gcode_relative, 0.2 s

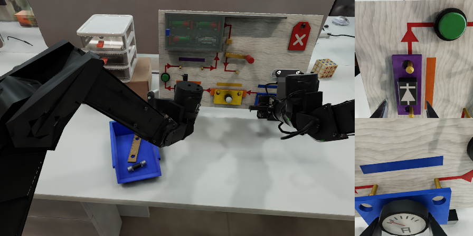R 490 -221 84, 87 -2 -49, -3 -100 0, 44. L 502 28 96, 97 -3 -26, 26 -1 97, 36. Camera -30 33 483, 74 3 -67, 5 -100 1

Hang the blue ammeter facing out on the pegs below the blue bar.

T1 G91 G1 X1.5 Y-3.4 Z0.1 A-0.1 B-0.4 C-0.5 S32.9
T2 G91 G1 X0.0 Y0.0 Z0.0 A0.0 B0.0 C0.0 S36.0
